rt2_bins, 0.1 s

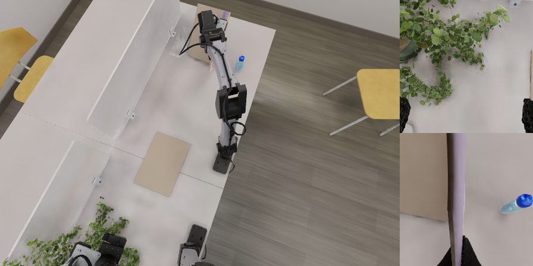R 209 -648 242, -2 -62 -78, -100 1 2, 2. L 271 271 308, 46 0 -89, 0 -100 0, 94. Camera 47 9 1059, 10 -27 -96, -94 -35 0

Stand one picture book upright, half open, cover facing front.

0 128 126 125 128 128 128 255 128 128 128 128 128 128 0
